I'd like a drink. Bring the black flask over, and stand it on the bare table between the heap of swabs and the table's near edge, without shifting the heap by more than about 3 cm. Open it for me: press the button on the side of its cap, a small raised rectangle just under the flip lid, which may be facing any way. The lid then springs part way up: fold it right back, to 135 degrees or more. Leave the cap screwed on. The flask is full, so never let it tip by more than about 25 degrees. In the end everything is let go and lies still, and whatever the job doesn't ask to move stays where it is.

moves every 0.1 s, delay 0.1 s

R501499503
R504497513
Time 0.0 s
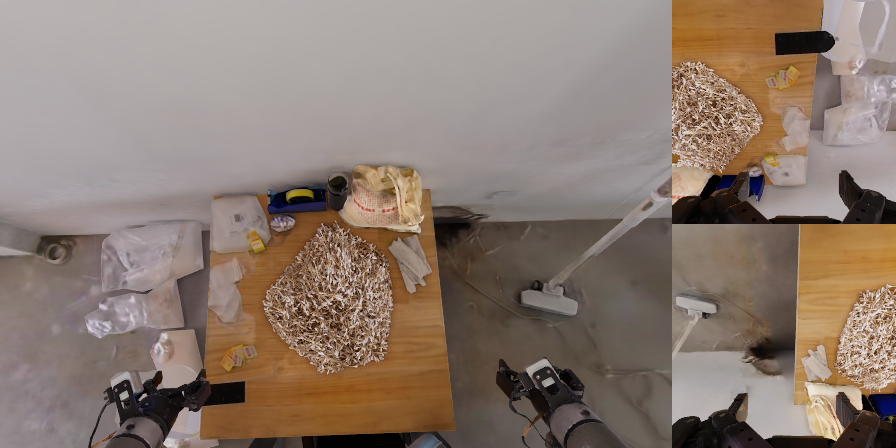C576 R600722229497588547400498498087 L418722223501589547400502497088

R507493528500499498500
R511490549500499497500
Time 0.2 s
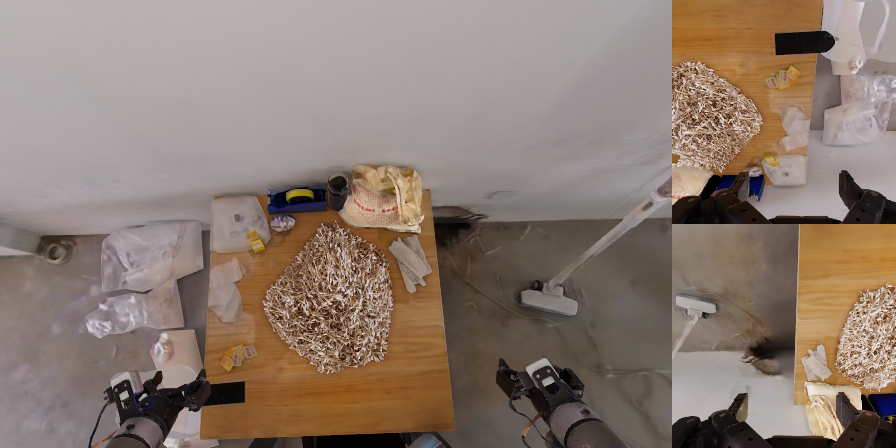C576 R600722230497588547400498498087 L418722223501589547400502497088

R511488573500498496500
R506490598501498495500
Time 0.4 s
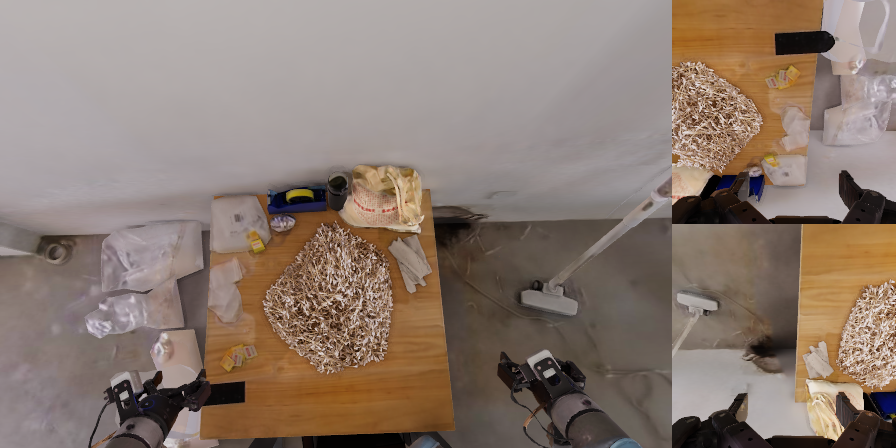C576 R601721235498588547400499497087 L418722223501589547400502497088

R496495624503498494500
R492498603503498495500
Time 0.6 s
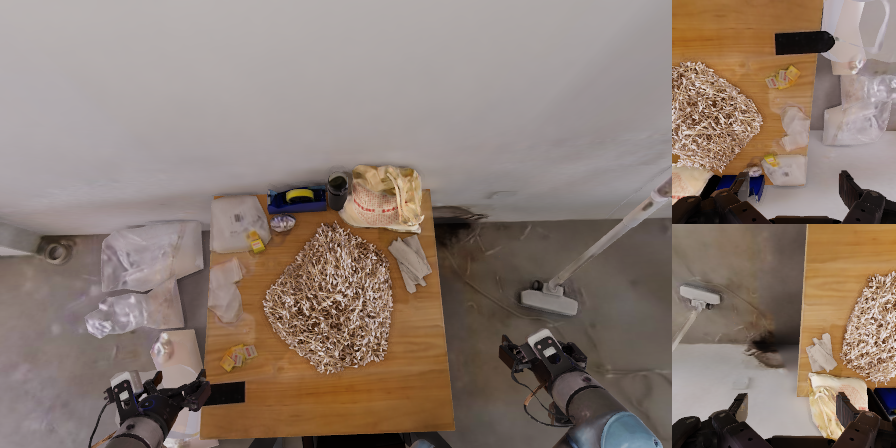C576 R602719245499588547400501496087 L418722223501589547400502497088

R477506620505499496500
R457515635506499496500
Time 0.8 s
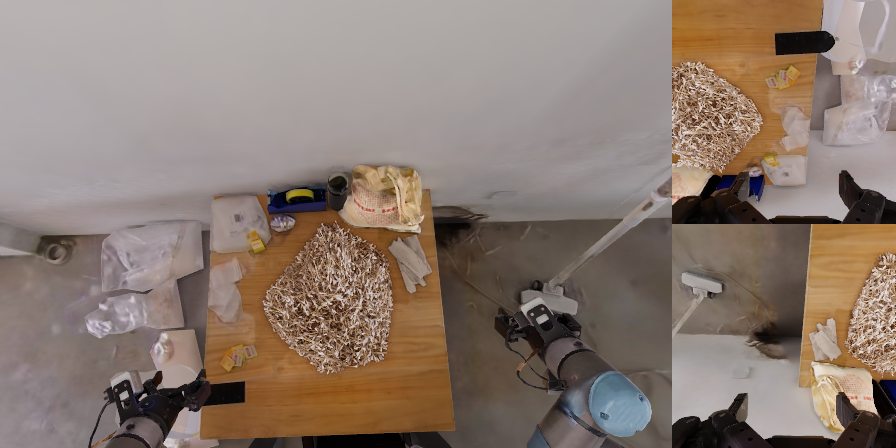C576 R601719259501587548400503495087 L418722223501589547400502497088

R460515610505499497500
R437526627507499498500
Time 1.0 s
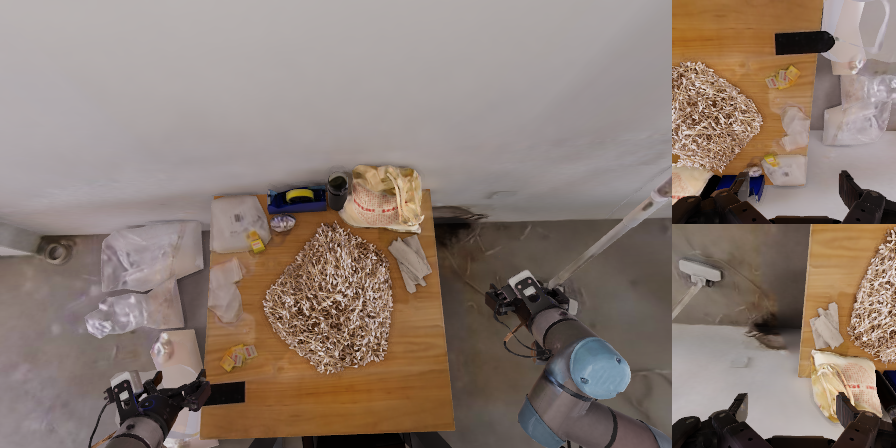C576 R597720274502586550400505495087 L418722223501589547400502497088

R448522593506499498500
R423533609508499499500
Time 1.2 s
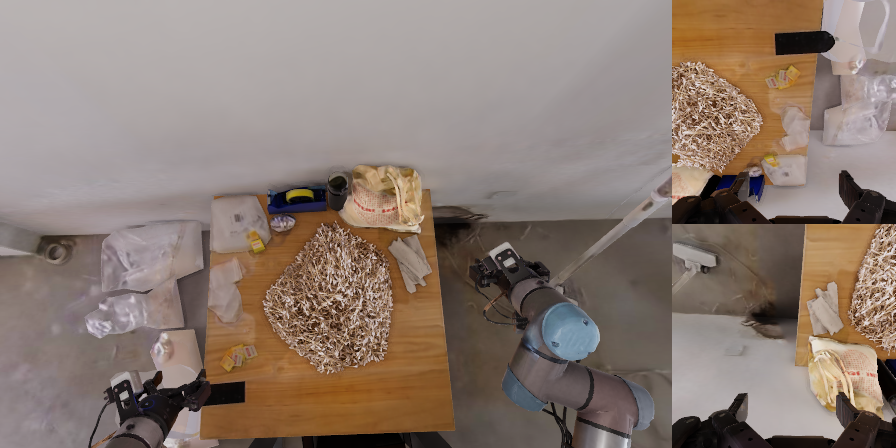C576 R591723288502585552400506495087 L418722223501589547400502497088

R437527582506499499500
R409540597508499500500
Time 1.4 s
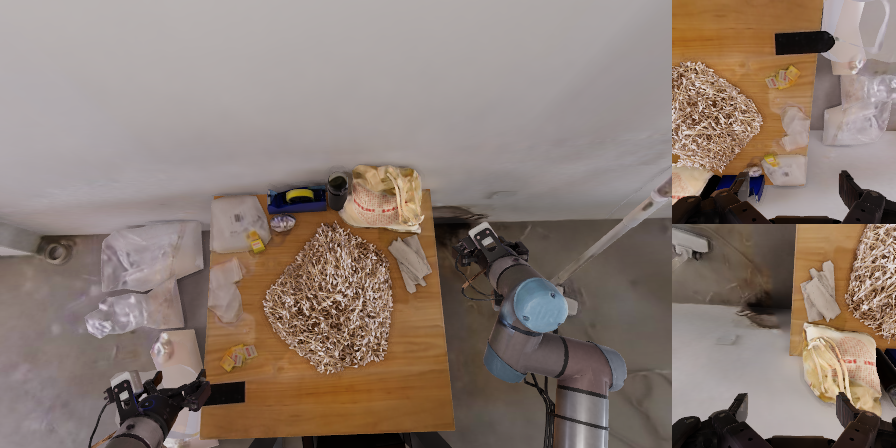C576 R583726299503584555400507494087 L418722223501589547400502497088

R427533572506499501500
R398546583508499502500
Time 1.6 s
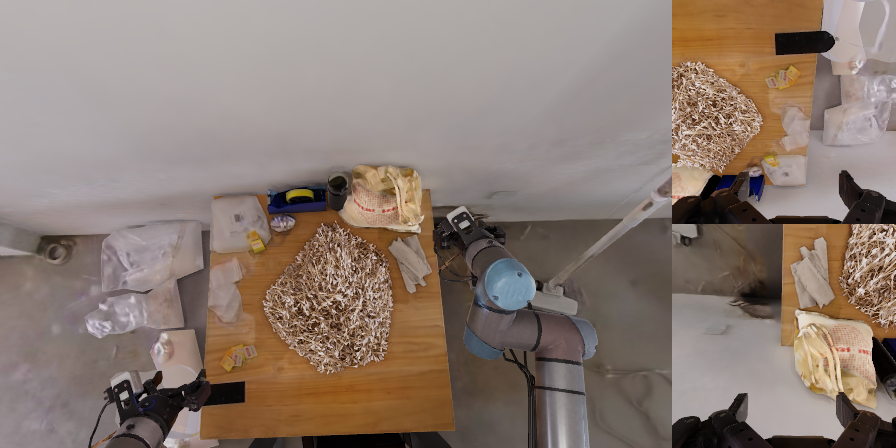C576 R573730310502582557400507494087 L418722223501589547400502497088

R419537561507499502500
R392550567509499503500
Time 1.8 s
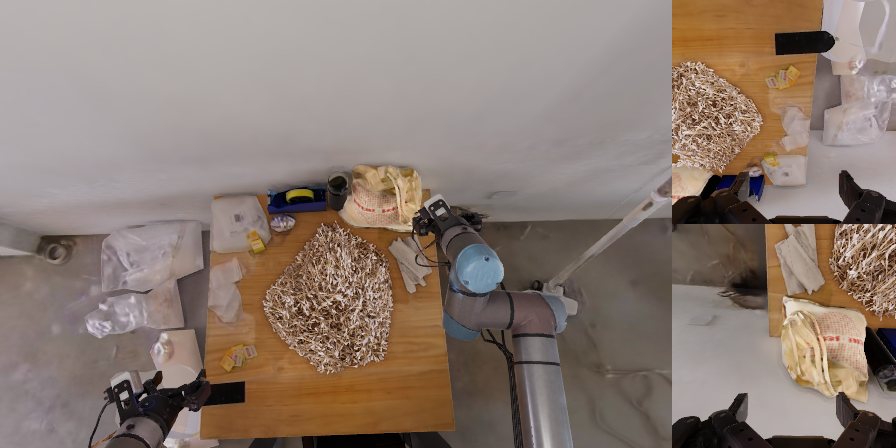C576 R562735319502580560400507494087 L418722223501589547400502497088

R416539549507499502500
R393550551508499503500
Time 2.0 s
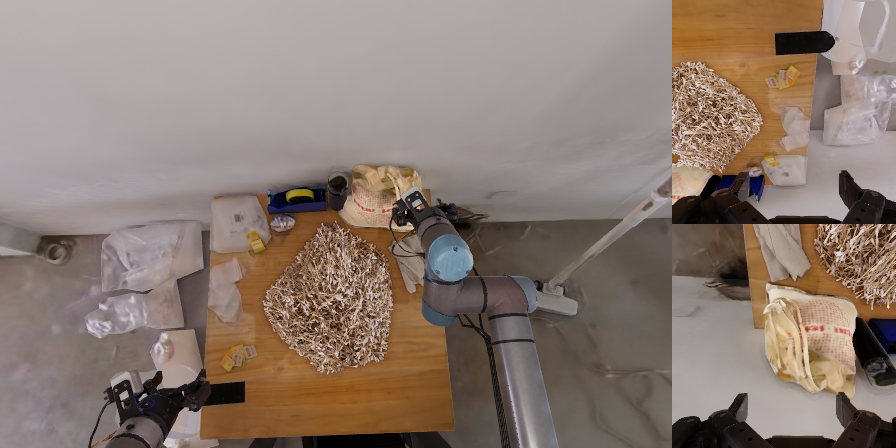C576 R551740326500578562400506494087 L418722223501589547400502497088

R380557546508499504500
R401548535507499503500
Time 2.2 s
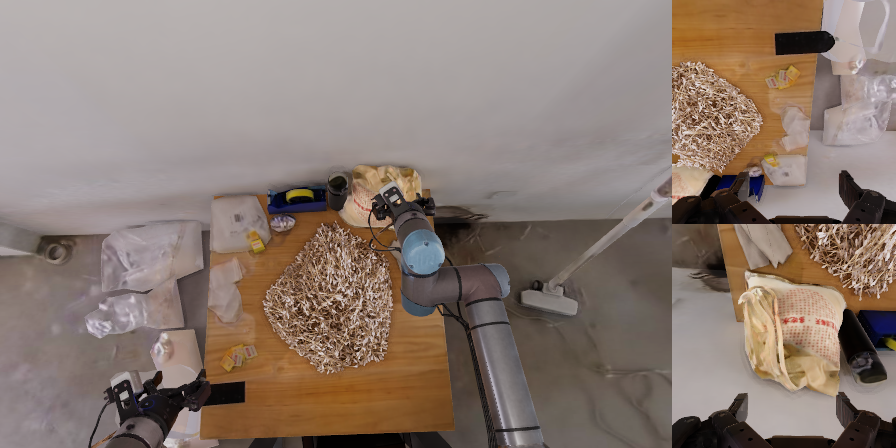C576 R539745332499576565400505493087 L418722223501589547400502497088

R398550529507499504500
R408546521506499504500
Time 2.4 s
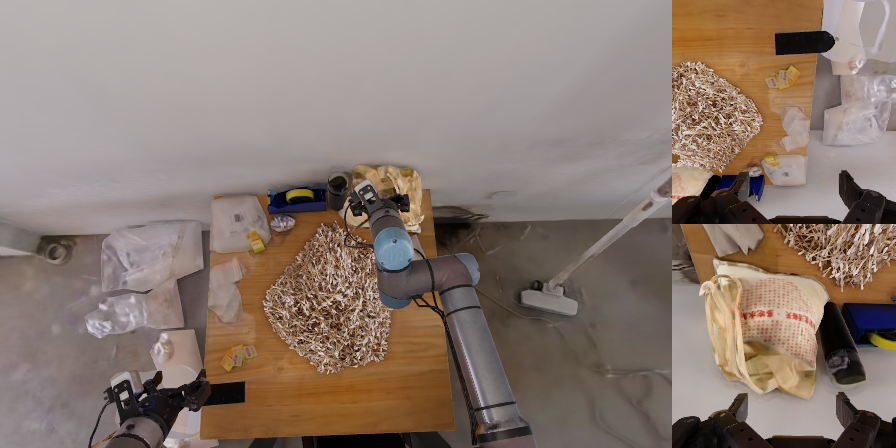C576 R525752336498574567400503493087 L418722223501589547400502497088

R424538515505499504500
R446527509504500503500
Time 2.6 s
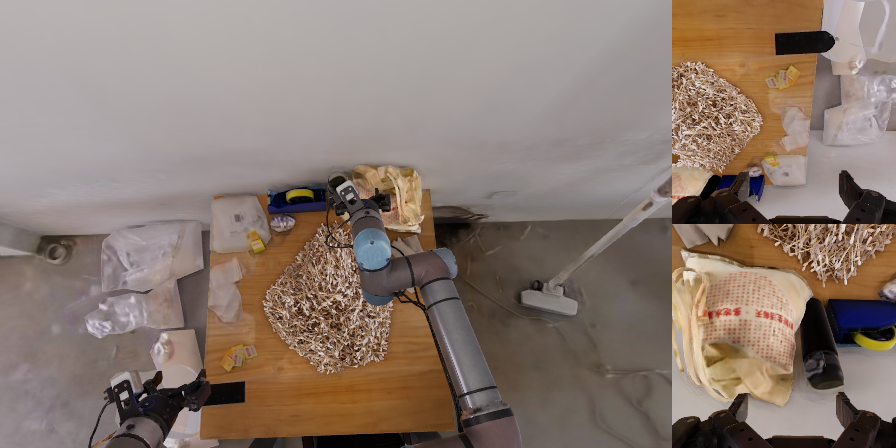C576 R514757338496573569400502493087 L418722223501589547400502497088

R467517505
R483509503
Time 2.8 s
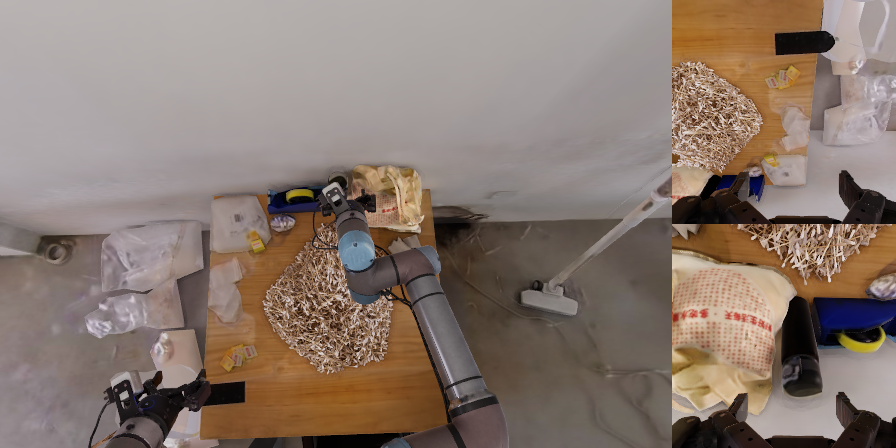C576 R507761339495571570400500492087 L418722223501589547400502497088

R492505502
R496503501
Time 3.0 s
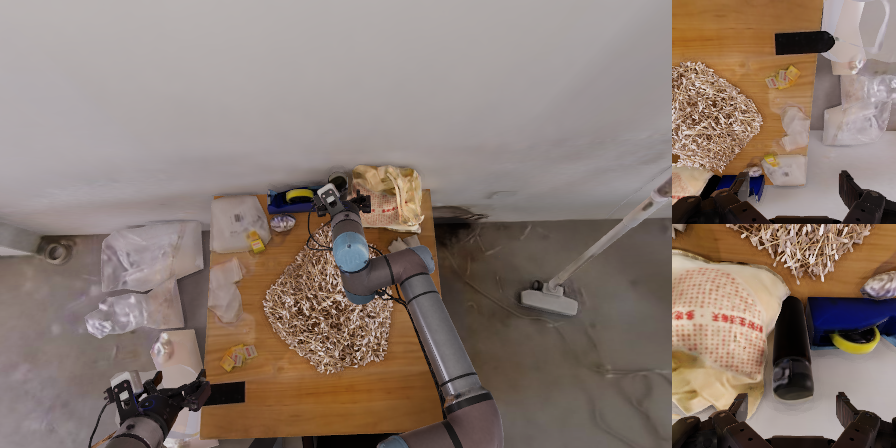C576 R504762340495571570400500492087 L418722223501589547400502497088

R498501501
hold
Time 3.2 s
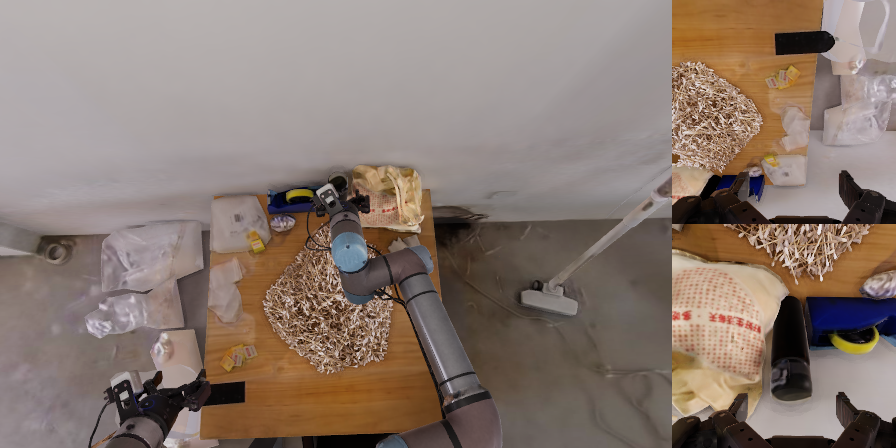C576 R504762340495571571400500493087 L418722223501589547400502497088

hold
hold
R499504503500501500481
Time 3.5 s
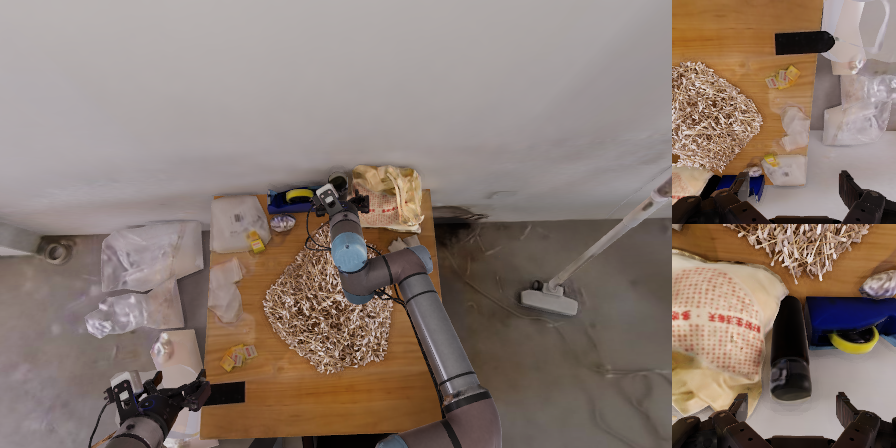C576 R503762340495571571400500493087 L418722223501589547400502497088

R499507506500501500481
R498508507500502500481
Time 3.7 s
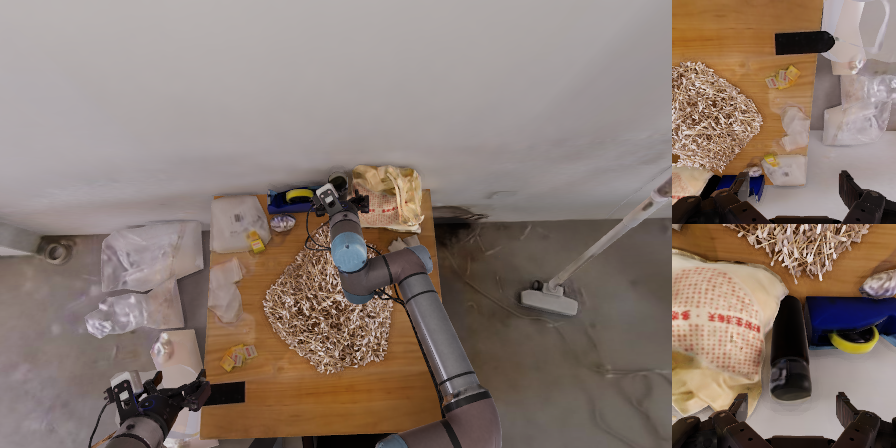C576 R503763340495571571400500493087 L418722223501589547400502497088

R498508508
R498508508500502500495
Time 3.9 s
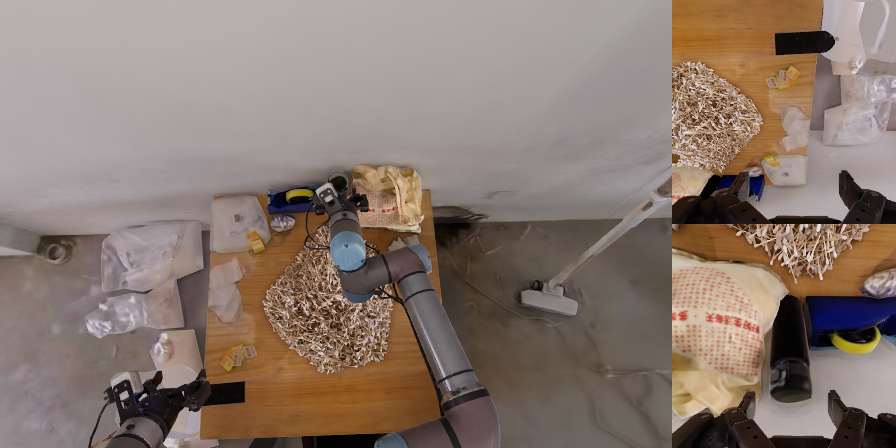C576 R503764341495571571400500493071 L418722223501589547400502497088

R498508508
R498508508499502499500
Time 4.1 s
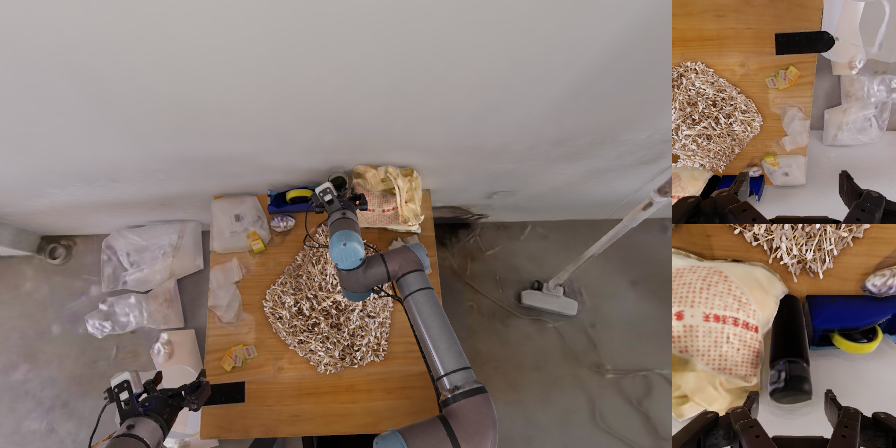C576 R503764342496570571400500494068 L418722223501589547400502497088

R498508507
R499507507
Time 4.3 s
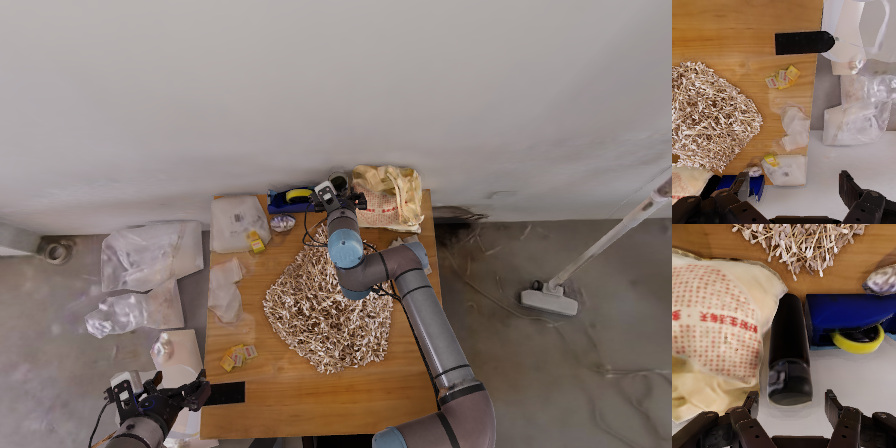C576 R503765343496571571400500495069 L418722223501589547400502497088

R499507506500502500500
R499506506
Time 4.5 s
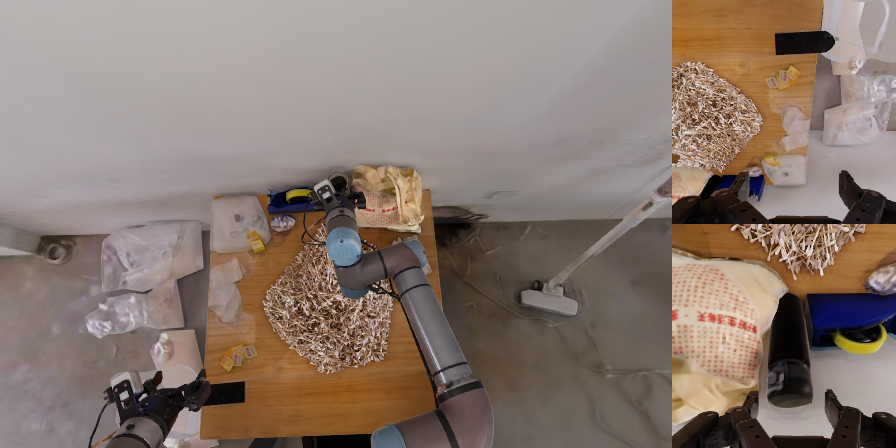C576 R502766344497571570400500496069 L418722223501589547400502497088

R499506505
R499505505
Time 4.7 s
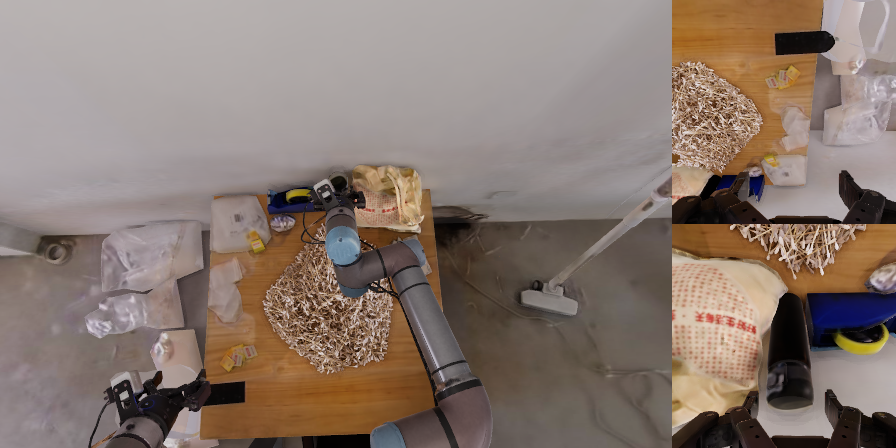C576 R502767344498571570400500496069 L418722223501589547400502497088

R499504504
R499504504500501500500
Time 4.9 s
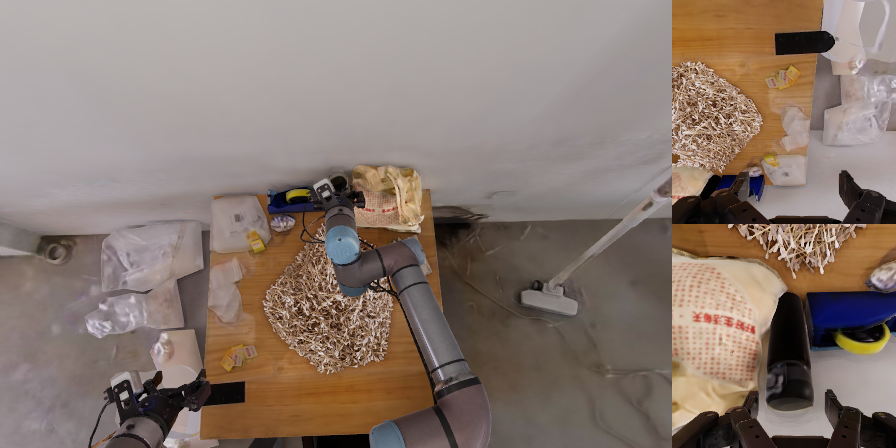C576 R502767345498571571400500497069 L418722223501589547400502497088

R499503503
R499503503
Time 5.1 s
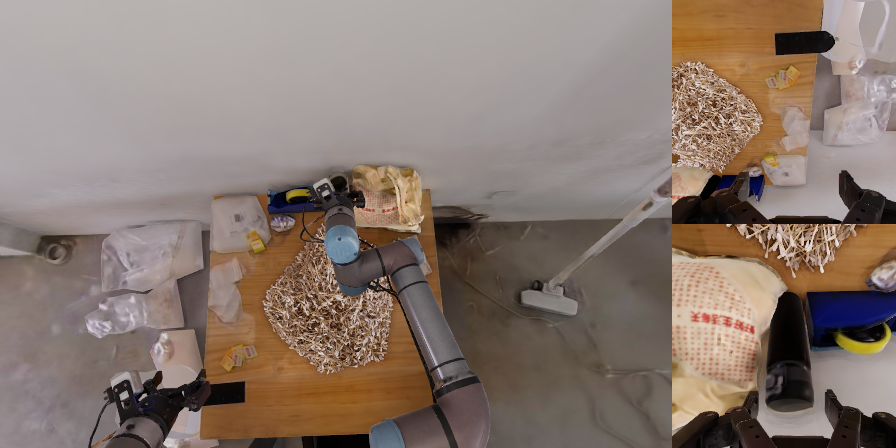C576 R502768345498571571400500497069 L418722223501589547400502497088

R499503503
R499504503499501500500
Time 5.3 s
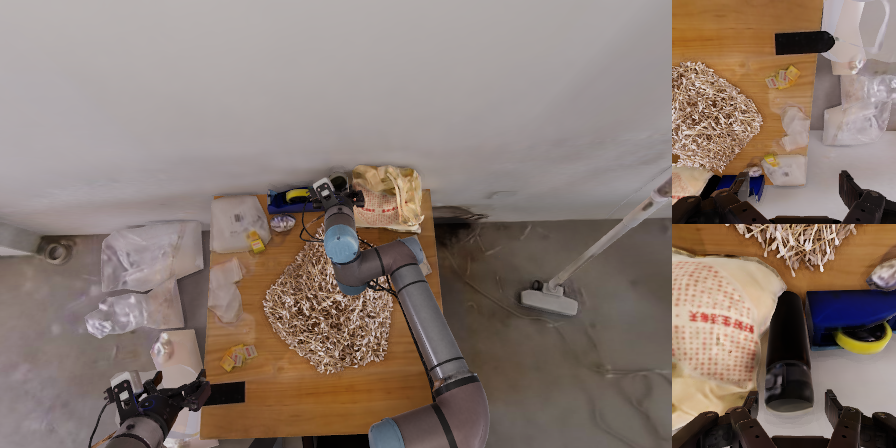C576 R502768346498571571400500497069 L418722223501589547400502497088

R500504503
R500504503
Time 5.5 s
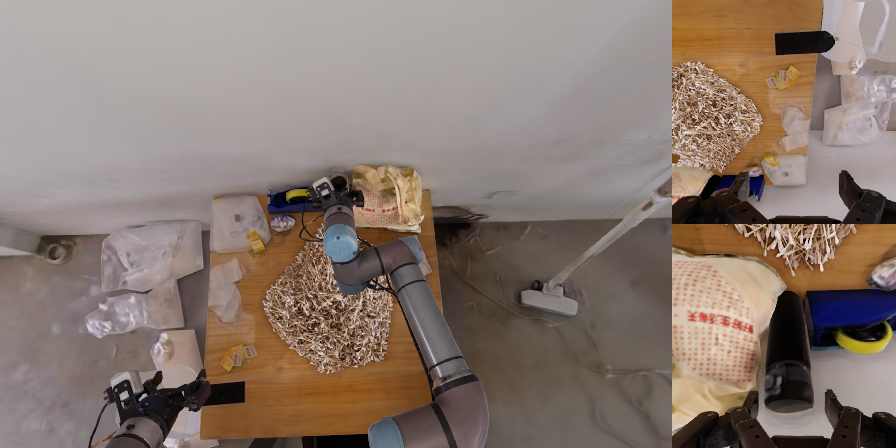C576 R502768346498571571400500498069 L418722223501589547400502497088

R500504503
R499504503500501500500
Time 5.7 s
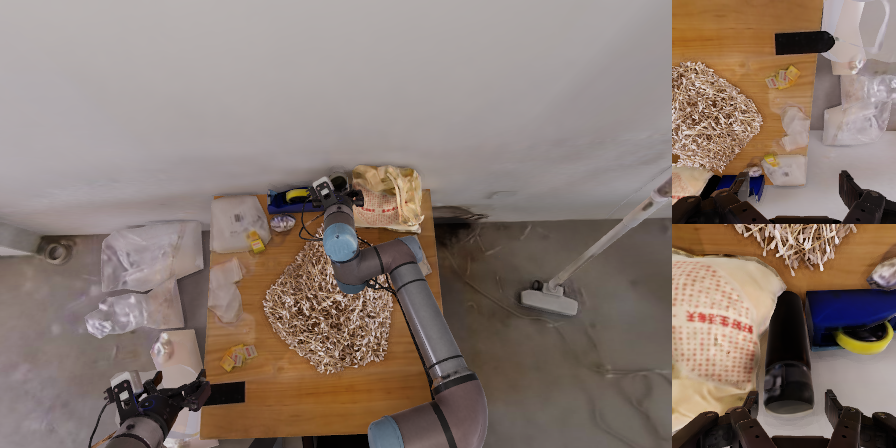C576 R502769346499571570400500498069 L418722223501589547400502497088

R499503503
R499503503
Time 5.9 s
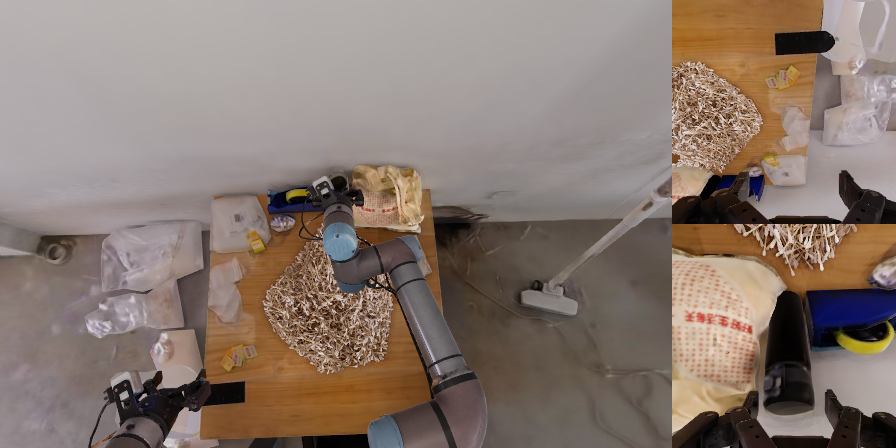C576 R502769347499571570400500498069 L418722223501589547400502497088

R499502502
R500502501
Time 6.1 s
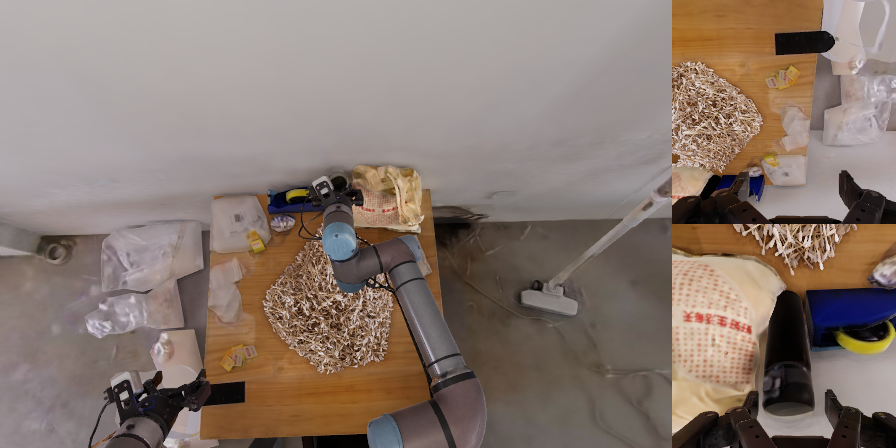C576 R501770347499571570400500499069 L418722223501589547400502497088

hold
hold
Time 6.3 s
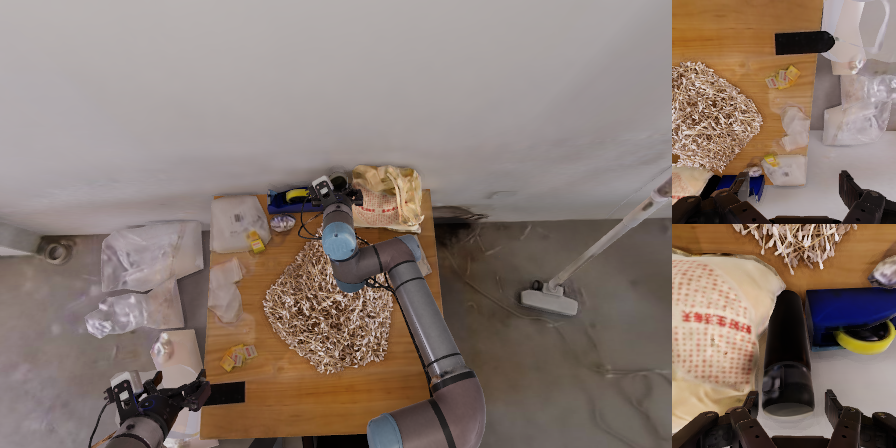C576 R501770347499571570400500499069 L418722223501589547400502497088

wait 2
R500502501
R500502501
R500503502
R501503503
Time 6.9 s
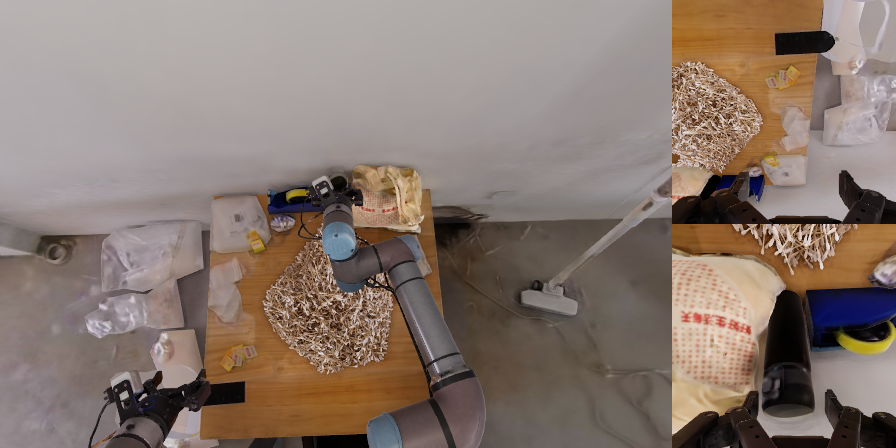C576 R501770347499571570400500499069 L418722223501589547400502497088

R501502503
R501502503
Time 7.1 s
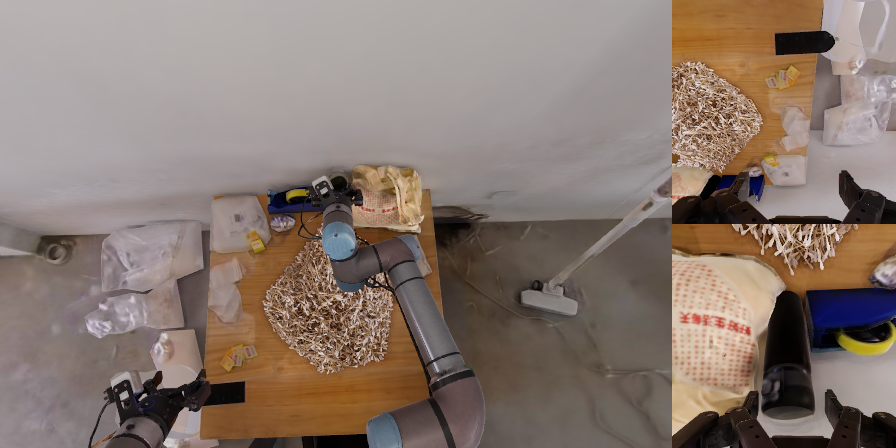C576 R501771348499571570400500499069 L418722223501589547400502497088

R501502504
R501502504
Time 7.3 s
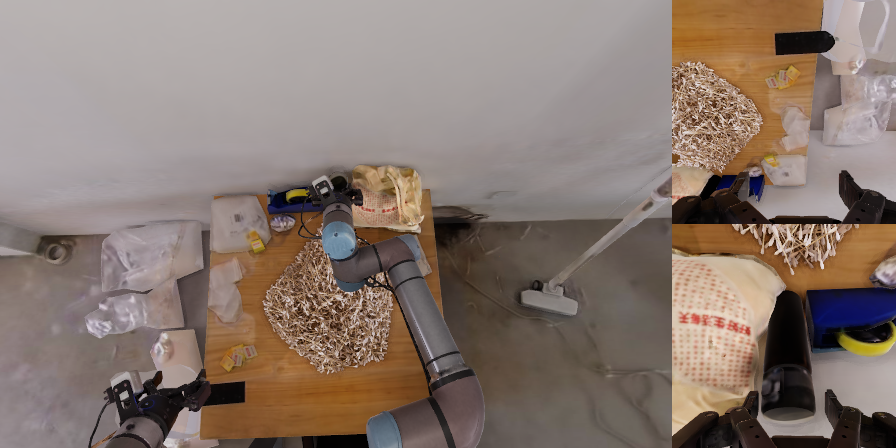C576 R501771348499571570400500499069 L418722223501589547400502497088

R500501503
R500501503
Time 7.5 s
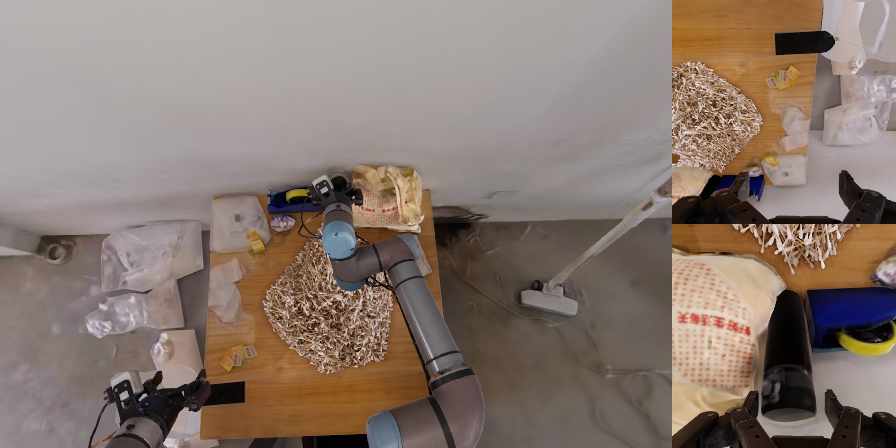C576 R501771348499571570400500499069 L418722223501589547400502497088

R500501503
R500501503
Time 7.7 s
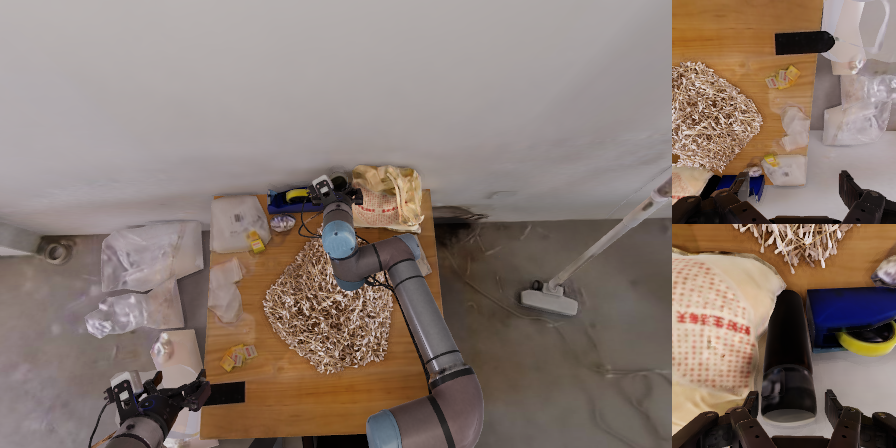C576 R501772349499571570400500499069 L418722223501589547400502497088

R500502503
R500502503
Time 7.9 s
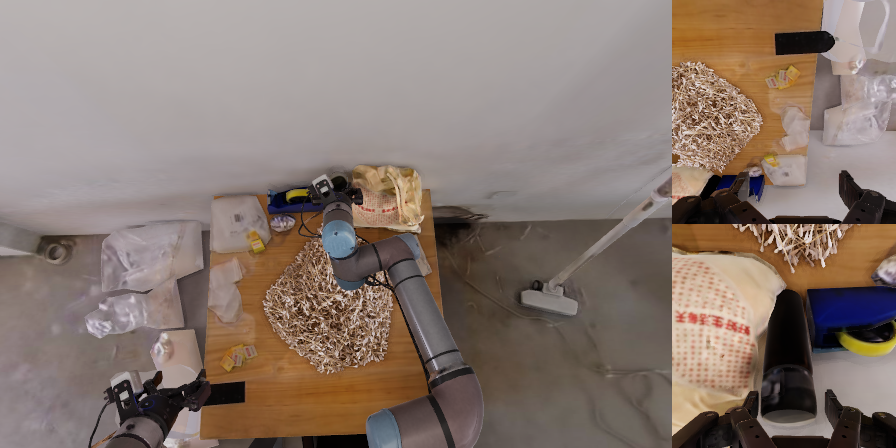C576 R501772349499571570400500499069 L418722223501589547400502497088

R500502503
R501502504
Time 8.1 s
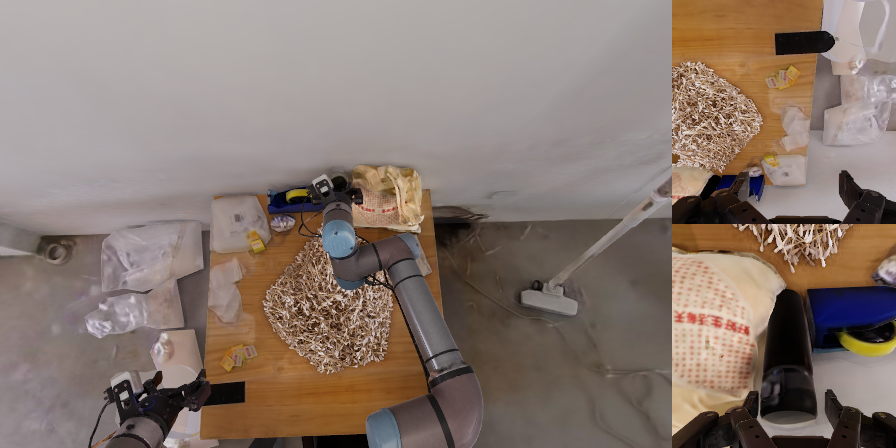C576 R501772349499571570400500499069 L418722223501589547400502497088

R501502504
R501502504
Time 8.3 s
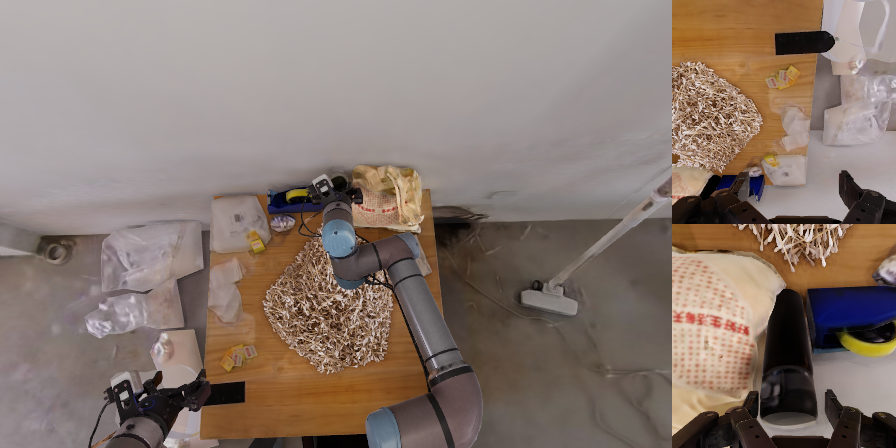C576 R501773349499571570400500499069 L418722223501589547400502497088

R500502504
R500502503
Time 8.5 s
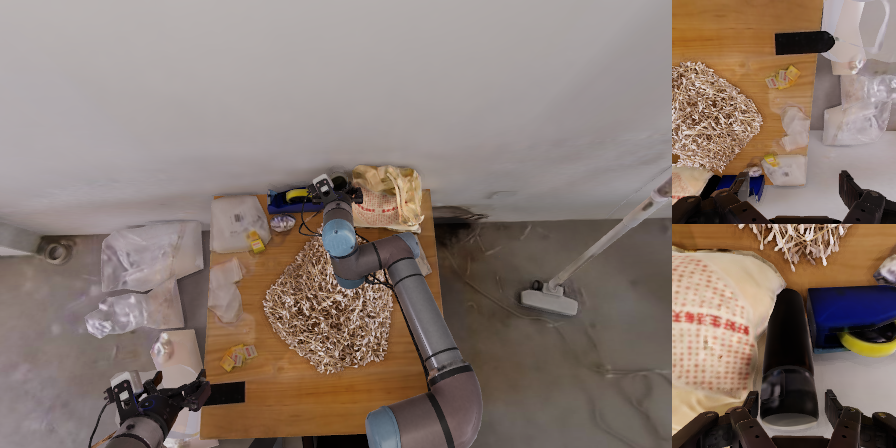C576 R501773350499571570400500499069 L418722223501589547400502497088

R500502503
R500502503
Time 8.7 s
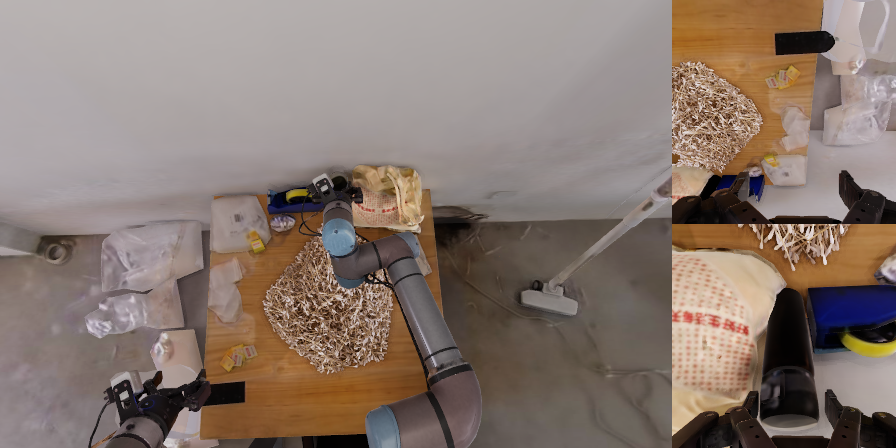C576 R501773350499571570400500499069 L418722223501589547400502497088

R500502504
R500502503
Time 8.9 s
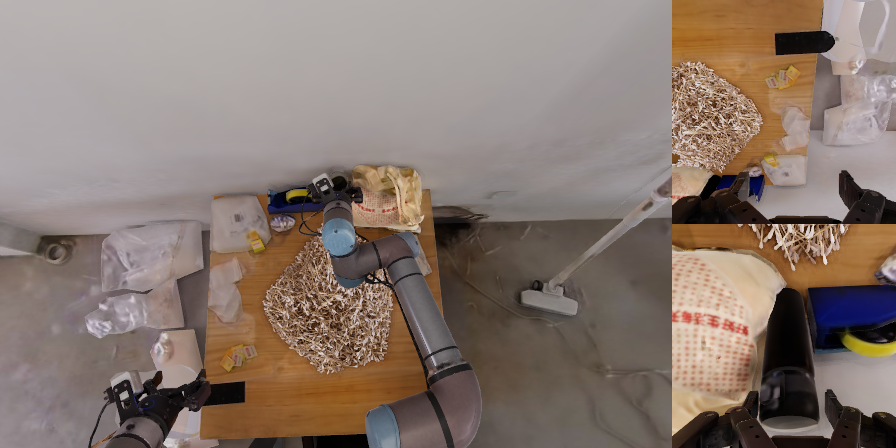C576 R501774350499571570400500499069 L418722223501589547400502497088

R500502504
R500502503
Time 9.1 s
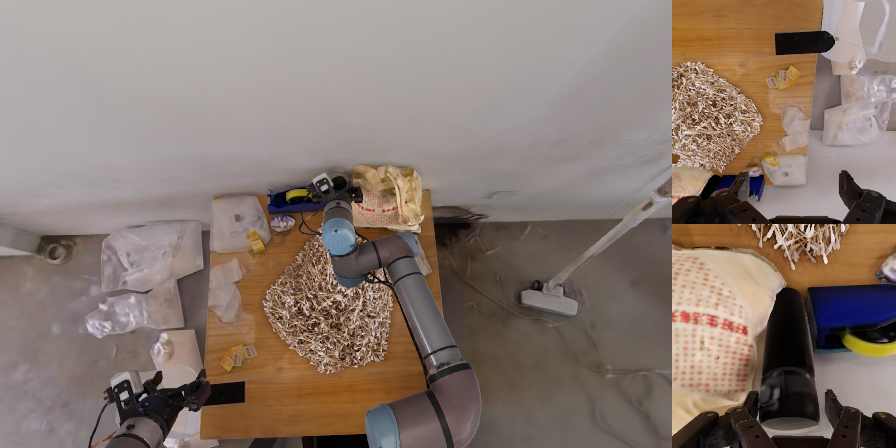C576 R501774351499571570400500499069 L418722223501589547400502497088

R500501503
R501502503
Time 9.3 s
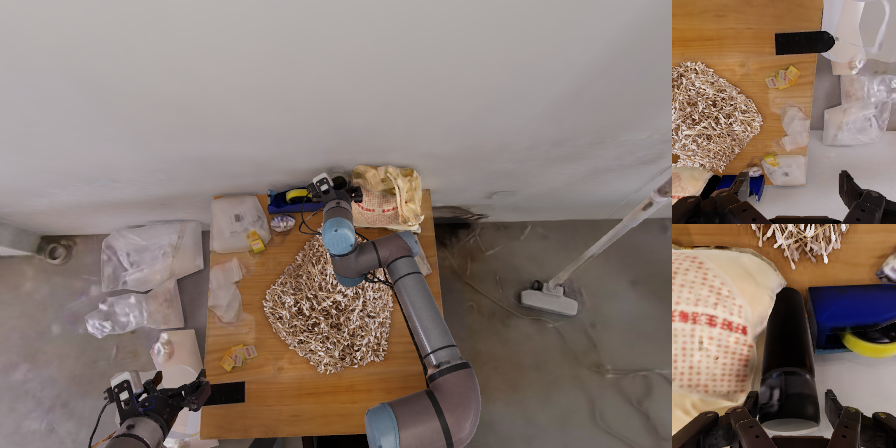C576 R501774351499571570400500499069 L418722223501589547400502497088

R501501503
R501501503
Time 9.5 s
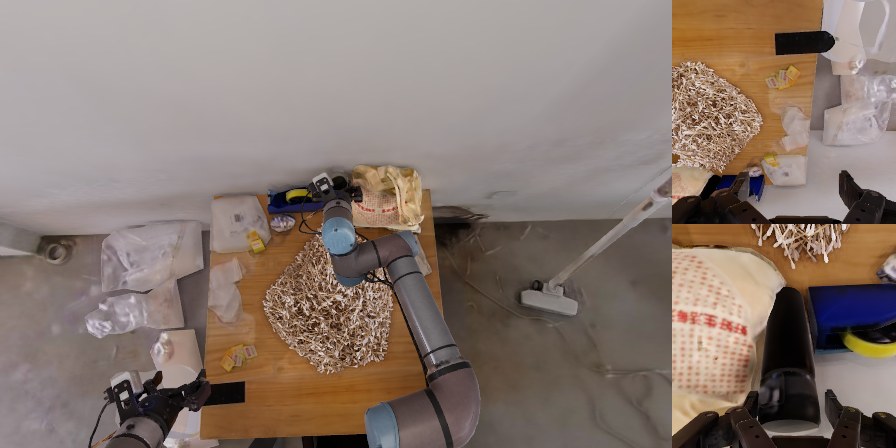C576 R501775351499571570400500499069 L418722223501589547400502497088

R500501504
R500502504
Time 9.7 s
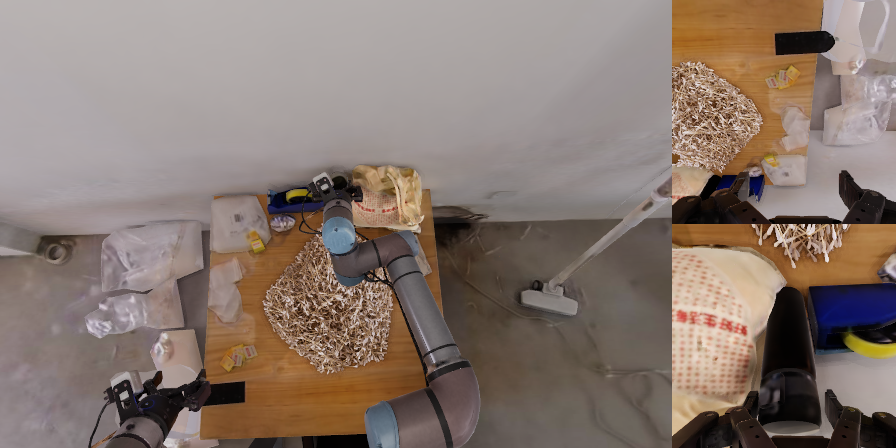C576 R501775352499571570400500499069 L418722223501589547400502497088

R500501503
R500501502
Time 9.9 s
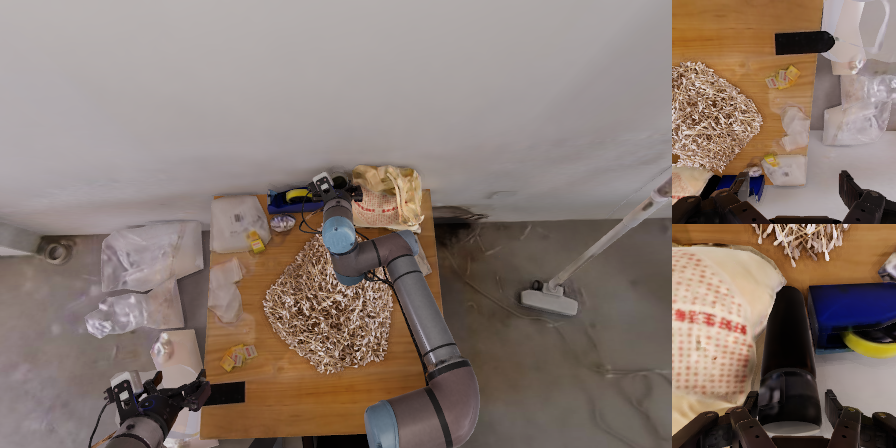C576 R501775352499571570400500499069 L418722223501589547400502497088

hold
hold
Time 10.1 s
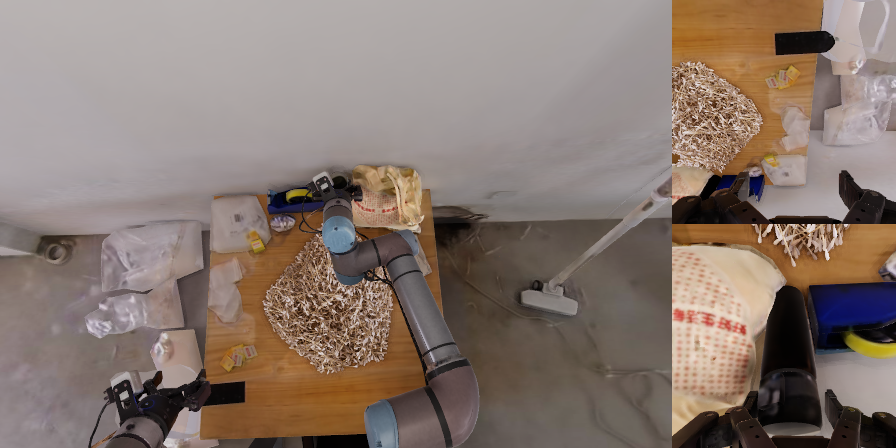C576 R501775352499571570400500499069 L418722223501589547400502497088

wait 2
R501499500500500500460
R502500500500501500460
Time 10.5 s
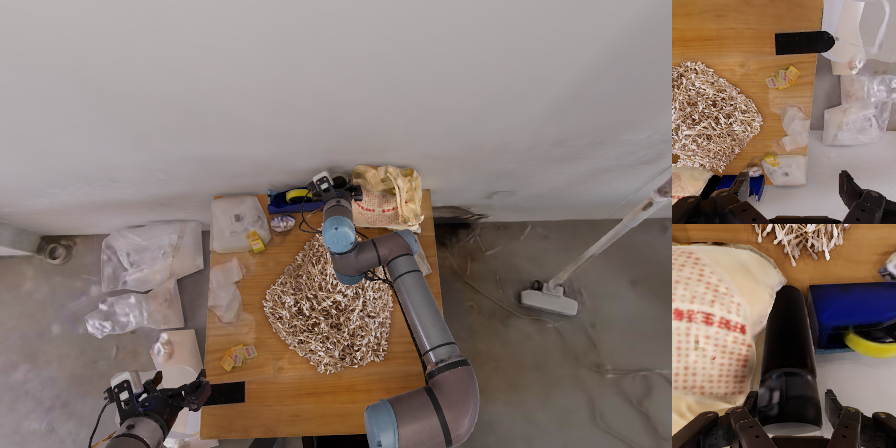C576 R501775353499571570400500499069 L418722223501589547400502497088

R502500500500501500460
R502499500
